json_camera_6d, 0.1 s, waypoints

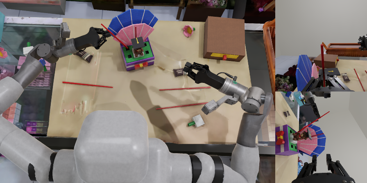R 183 -89 877, -87 -47 16, 10 -48 -87, 22. L -112 -226 919, 95 -30 -12, 25 92 -30, 4. Camera 1040, -1 -31 -95
{"right": {"position": [0.183, -0.089, 0.877], "rotation": [-0.484, 0.740, -0.467, 0.103, -0.482, -0.870], "gripper": 0.022}, "left": {"position": [-0.112, -0.226, 0.919], "rotation": [-0.195, -0.258, -0.946, 0.250, 0.920, -0.302], "gripper": 0.004}}

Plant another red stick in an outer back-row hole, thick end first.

{"right": {"position": [0.182, -0.089, 0.876], "rotation": [-0.484, 0.740, -0.467, 0.095, -0.486, -0.869], "gripper": 0.023}, "left": {"position": [-0.110, -0.224, 0.924], "rotation": [-0.195, -0.257, -0.946, 0.256, 0.918, -0.302], "gripper": 0.000}}
